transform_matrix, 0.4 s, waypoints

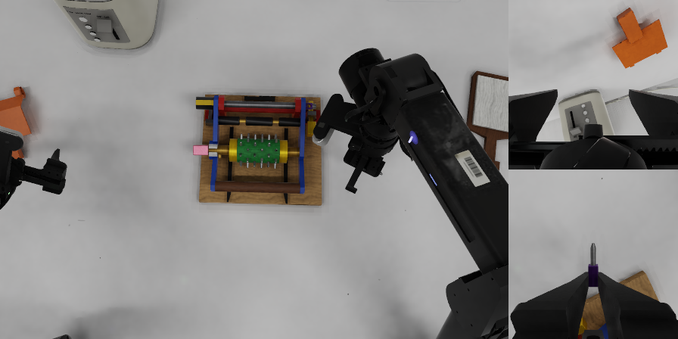R 344 -189 78, -11 -9 -99, -87 49 5, 10. L 352 385 105, 71 4 -71, 22 94 27, 87. Camera 160 5 759, 24 0 -97, 2 -100 0
right matrix: -0.484 -0.867 -0.115 0.344 -0.864 0.495 -0.094 -0.189 0.139 0.053 -0.989 0.078; gripper: 0.010
left matrix: -0.673 0.218 0.706 0.352 0.348 0.937 0.043 0.385 -0.652 0.274 -0.707 0.105; gripper: 0.087

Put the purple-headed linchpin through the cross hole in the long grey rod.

right matrix: -0.402 -0.916 -0.017 0.379 -0.859 0.371 0.352 -0.137 -0.316 0.156 -0.936 0.081; gripper: 0.000
left matrix: -0.748 -0.160 0.644 0.379 -0.072 0.984 0.161 0.445 -0.659 0.074 -0.748 0.078; gripper: 0.088
